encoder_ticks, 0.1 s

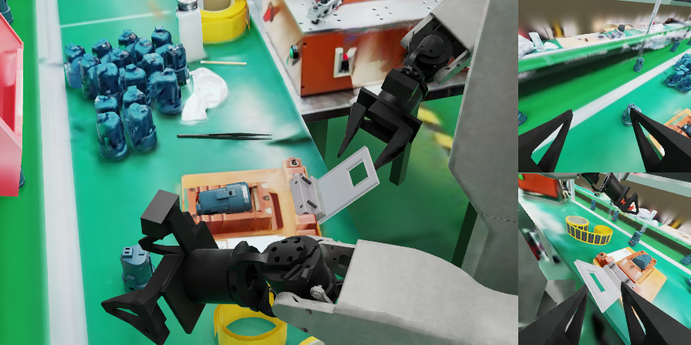R joints 24 -62 32 122 -8 12 19, 261 -98 89, 28 90 -34, 95 -20 25, 48. L joints -31 4 2 -126 4 27 0, 447 238 143, 93 -1 -37, -1 -100 0, 89. Camera 149 657 755, 24 -69 -68, -94 -33 0
2324,1345,2411,3433,1952,2190,2268,48,1696,2090,2069,611,2093,2356,2046,89

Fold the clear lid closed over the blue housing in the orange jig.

2280,1357,2401,3440,1823,2127,2326,43,1695,2089,2067,613,2092,2353,2045,89
